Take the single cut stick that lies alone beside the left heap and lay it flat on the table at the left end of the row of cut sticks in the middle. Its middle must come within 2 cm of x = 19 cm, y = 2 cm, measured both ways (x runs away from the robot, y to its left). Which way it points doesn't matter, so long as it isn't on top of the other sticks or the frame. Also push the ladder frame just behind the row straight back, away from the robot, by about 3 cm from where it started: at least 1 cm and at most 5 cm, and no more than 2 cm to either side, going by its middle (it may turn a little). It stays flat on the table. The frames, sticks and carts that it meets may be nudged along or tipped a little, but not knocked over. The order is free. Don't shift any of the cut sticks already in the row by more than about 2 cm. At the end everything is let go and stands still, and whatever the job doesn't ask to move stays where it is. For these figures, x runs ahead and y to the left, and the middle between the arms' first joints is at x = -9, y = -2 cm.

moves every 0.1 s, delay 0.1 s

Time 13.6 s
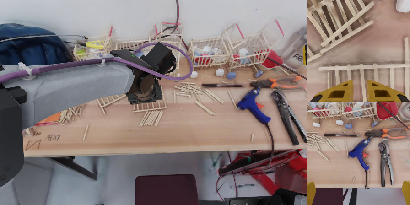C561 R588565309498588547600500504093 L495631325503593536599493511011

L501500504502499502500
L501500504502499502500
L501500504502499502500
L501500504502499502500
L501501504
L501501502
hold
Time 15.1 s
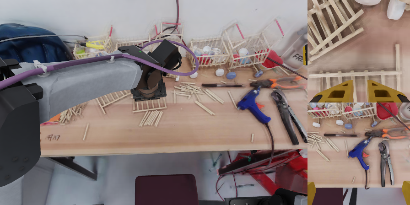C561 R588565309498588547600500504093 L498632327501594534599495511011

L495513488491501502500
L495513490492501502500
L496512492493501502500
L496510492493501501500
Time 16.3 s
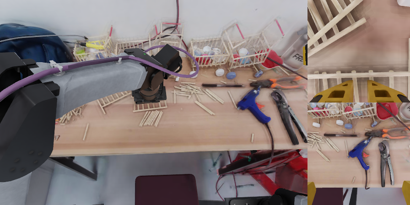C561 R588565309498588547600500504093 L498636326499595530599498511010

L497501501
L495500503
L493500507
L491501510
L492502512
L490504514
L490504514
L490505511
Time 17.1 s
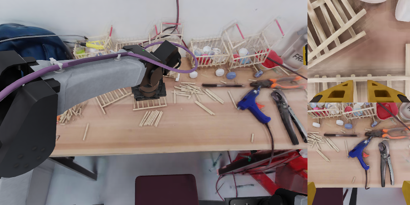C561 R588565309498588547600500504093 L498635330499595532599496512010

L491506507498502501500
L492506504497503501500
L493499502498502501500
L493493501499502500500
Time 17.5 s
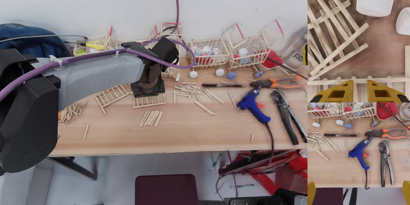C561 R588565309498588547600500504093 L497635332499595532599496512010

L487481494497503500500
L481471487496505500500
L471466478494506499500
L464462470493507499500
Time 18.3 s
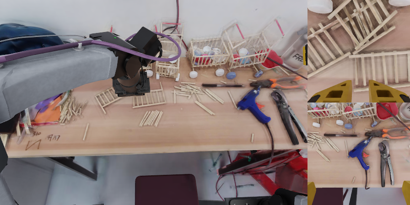C561 R588565309498588547600500504093 L483624323500596528600497508018

L460489460490508499507
L460490461491508498507
L461491460491508498500
L461494459491508498506
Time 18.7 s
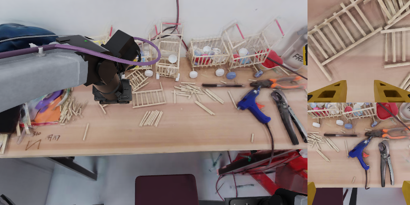C561 R588565309498588547600500504093 L472623314501598522600498504025

L462497459491509498506
L462500458491509498500
L464504460491509498500
L469506462492508498500
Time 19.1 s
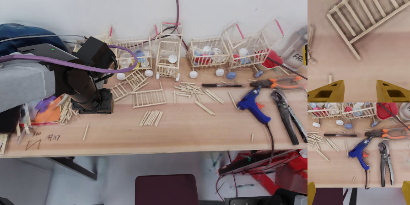C561 R588565309498588547600500504093 L460623306501599516600499500030

L474507466492508498500
L479506470493508497500
L484504475494507497500
L489505478495506497500
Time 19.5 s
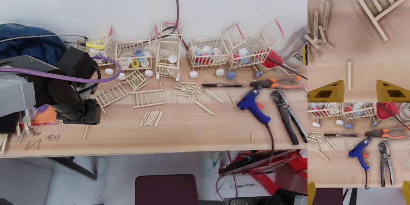C561 R588565309498588547600500504093 L452626299500599511600500497030

L493506481496505497500
L495507483497504496500
L495506486498503496500
L496505489499503495500
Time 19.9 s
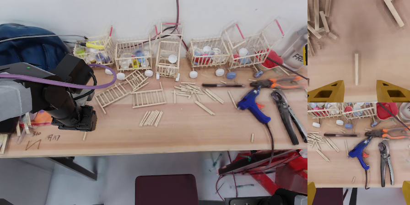C561 R588565309498588547600500504093 L450629296499600508600501495030

L498504491499503495500
L498504491499503495500
L499502491499503495500
L500501491499503495500
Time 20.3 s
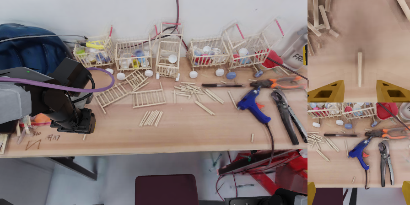C561 R588565309498588547600500504093 L449631295500600507600501494030

L500499492499502495500
L501498492499502495500
L500498492499502496500
L501498492499502496500
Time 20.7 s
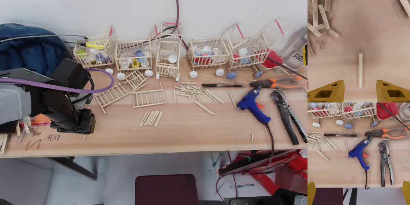C561 R588565309498588547600500504093 L449631295500600507600500494030

L501498492499502496500
L500498492499502496500
L501498492499502496500
L501498492499502496500
L501498492499502496500
L501498492499502496500
L501498492499502496500
L500498493499502496500
L500499495500501497500
L500500496
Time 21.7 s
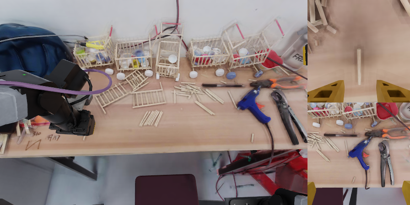C561 R588565309498588547600500504093 L449630294503600507600497493030

L500501497
hold
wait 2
L499505501498501501500
L498510502496500502500
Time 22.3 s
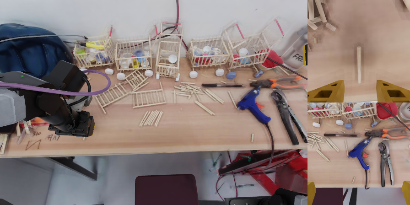C561 R588565309498588547600500504093 L449630293504600507600497492030

L497513503495500502500
L498517503494500503500
L500517503495500503500
L501516504495500503500
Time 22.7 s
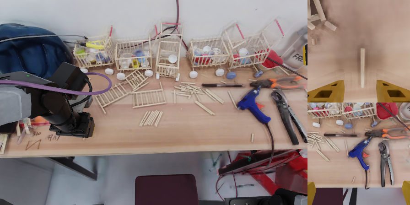C561 R588565309498588547600500504093 L448634293501600502600499493030

L501513504497500502500
L501513504497500502500
L501513505497500503500
L501514503496500503500
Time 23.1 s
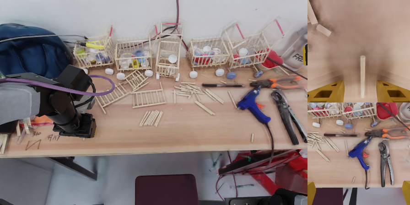C561 R588565309498588547600500504093 L448637293501600500600499493030

L500514502496500503500
L500512501496500503495
L501511501496500503495
L501511502497500502492
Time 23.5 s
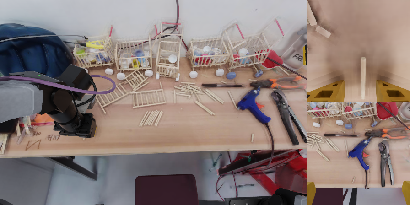C561 R588565309498588547600500504093 L448637293500600499600500493027

L501511501497500502492
L500511501497500502492
L500511499497500502492
L500511499497500502492
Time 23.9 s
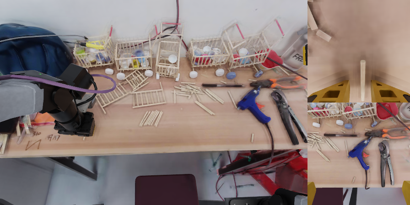C561 R588565309498588547600500504093 L448637294500600499600500493016

L500511498496500502493
L500511498496500502495
L500511497496500502495
L500511496496500502495
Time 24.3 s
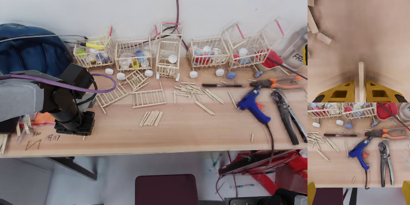C561 R588565309498588547600500504093 L448637295500600500600500493004

L500511496496500502500
L499511496495500502500
L499511496495500502500
L499511496495500502500
L500511496496500502506
L500510497496500502500
L500510496496500502500
L499509496496500502500
L500500500500500500500
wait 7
L504491500500502500500
L507482501500504500500
L522473505500508500500
L536466508500511500500
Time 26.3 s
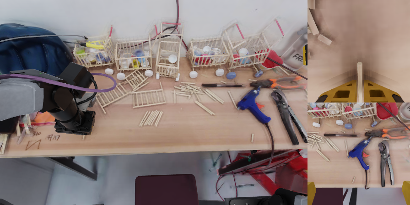C561 R588565309498588547600500504093 L450635296500600501600500491003

L545470506499512500500
L543482501496511502500
L530496495493507504500
L529503495492506505500
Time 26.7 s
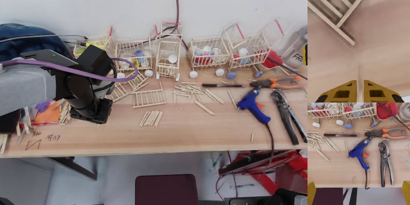C561 R588565309498588547600500504093 L465626301504600506597498475003

L532503497494506504500
L531502500495505503500
L533506500496506503500
L532509501496506503500
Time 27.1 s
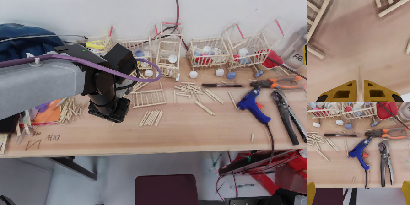C561 R588565309498588547600500504093 L476626303504600505594498466003

L530511500496505504500
L525516499496505504500
L517519498496504504500
L512520498496503504500
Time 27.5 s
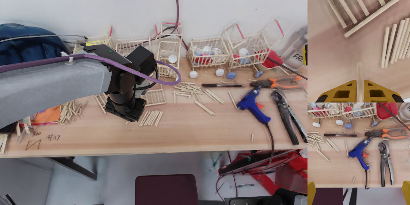C561 R588565309498588547600500504093 L485629304503600504592499460003

L511518500497502503500
L510515501498502502500
L508514502498501502500
L506514502498501502500
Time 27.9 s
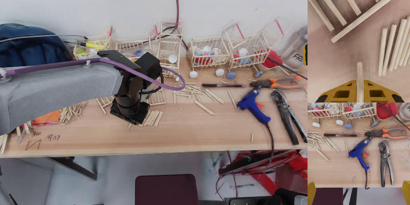C561 R588565309498588547600500504093 L486633303501600501591500459003

L506514502498501502500
L505514502498501502500
L506514502498501503500
L506513502498501503500
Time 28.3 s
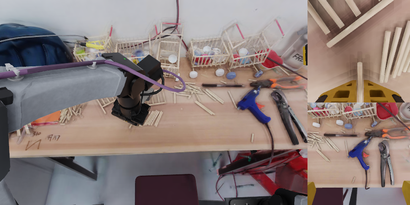C561 R588565309498588547600500504093 L486636303500600499591500459003

L505510501
L504508500
L504506500
L504506500
